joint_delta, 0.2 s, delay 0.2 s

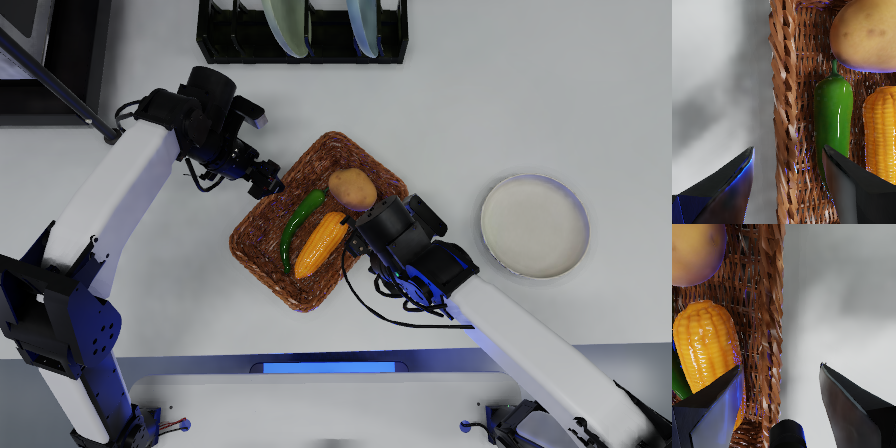R joints 39 91 62 -40 -3 80, 271 -73 79, 23 26 -94, -62 -70 -35, 45. L joints -18 123 104 -64 28 18, 395 87 81, -6 -47 -88, -60 -69 41, 43. Camera 154 -20 767, 24 0 -97, -1 -100 0

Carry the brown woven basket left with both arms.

R501537473583493498495 L480517464572490472496
